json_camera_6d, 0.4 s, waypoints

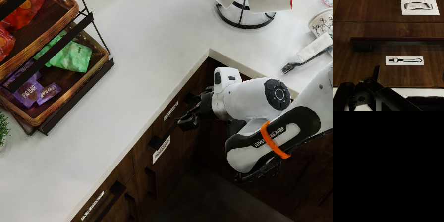R 54 0 1166, -53 11 84, -58 68 -46, 88. Camera 920, 0 -56 -83
{"arm": {"position": [0.054, 0.000, 1.166], "rotation": [0.620, 0.727, 0.294, -0.578, 0.677, -0.456], "gripper": 0.088}}

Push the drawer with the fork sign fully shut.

{"arm": {"position": [0.062, 0.008, 1.155], "rotation": [0.629, 0.721, 0.290, -0.573, 0.682, -0.454], "gripper": 0.088}}
